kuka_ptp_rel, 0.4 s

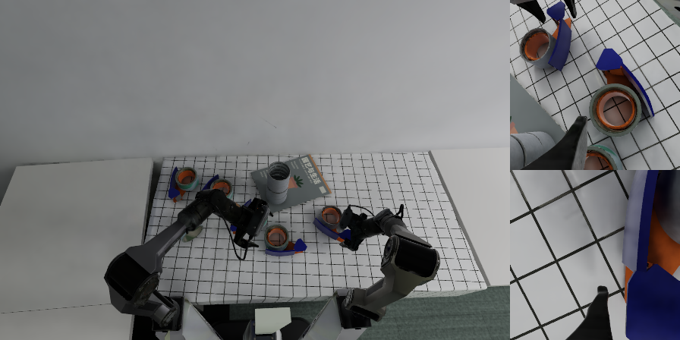R joints -25 96 -38 30 38 -108, 248 -326 36, 15 27 -95, 88 -48 0, 72. L joints -37 90 -68 -42 59 107, 212 -8 215, -7 -64 -77, -84 46 -30, 97. Camera -95 20 1066, 52 -1 -85, -1 -100 0

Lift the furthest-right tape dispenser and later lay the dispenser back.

R: PTP_REL {A1 -0.03, A2 -0.19, A3 0.53, A4 0.59, A5 -0.56, A6 -0.63}
R: GRIP(31.0)
L: GRIP(97.8)
